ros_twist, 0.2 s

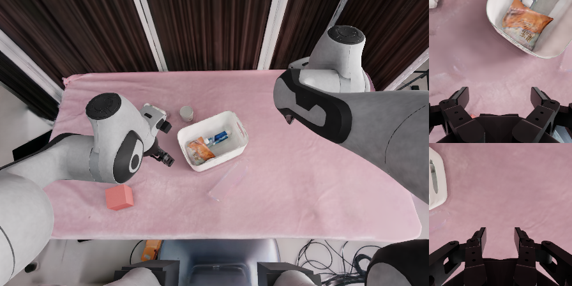R 533 -265 202, 0 0 -100, 41 -91 0, 40. L 407 188 172, 5 -5 -100, -52 -85 2, 85. Camera 154 -23 866, 40 4 -92, 1 -100 -3

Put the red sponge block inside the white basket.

right_twist: {linear: {x: 0.000, y: 0.000, z: 0.000}, angular: {x: 0.00, y: 0.00, z: 0.00}}
right_gripper: {position: 0.040}
left_twist: {linear: {x: -0.076, y: 0.105, z: 0.001}, angular: {x: -0.01, y: 0.16, z: 0.44}}
left_gripper: {position: 0.085}
